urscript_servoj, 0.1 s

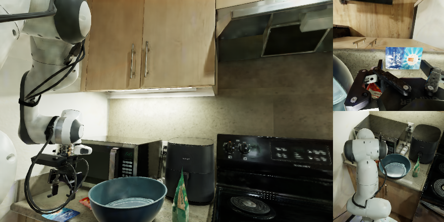R joints 18 18 17 -127 -6 143 37, 447 321 81, -2 1 -100, -6 100 1, 88. Camera -25 -293 387, 93 37 8, 37 -93 4
servoj([0.3160, 0.3108, 0.2970, -2.2106, -0.1093, 2.5002, 0.6452])
rq_move(0)

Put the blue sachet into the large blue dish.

servoj([0.3476, 0.3633, 0.2740, -2.1613, -0.1573, 2.5130, 0.7052])
